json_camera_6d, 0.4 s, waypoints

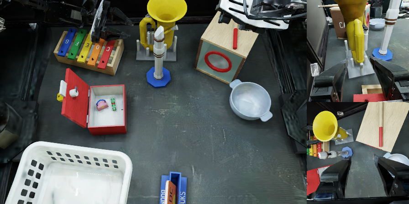R 184 -186 630, -17 -10 98, 95 24 19, 45. L -79 -236 871, 97 24 4, -19 88 -44, 45. Camera 770, -1 -45 -89
{"right": {"position": [0.184, -0.186, 0.630], "rotation": [0.257, -0.965, -0.050, 0.951, 0.244, 0.188], "gripper": 0.045}, "left": {"position": [-0.079, -0.236, 0.871], "rotation": [0.144, -0.421, -0.895, -0.194, 0.875, -0.443], "gripper": 0.045}}

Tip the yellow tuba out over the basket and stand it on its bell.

{"right": {"position": [0.206, -0.188, 0.623], "rotation": [0.270, -0.962, 0.029, 0.939, 0.270, 0.215], "gripper": 0.045}, "left": {"position": [-0.079, -0.236, 0.871], "rotation": [0.144, -0.421, -0.896, -0.194, 0.875, -0.443], "gripper": 0.046}}
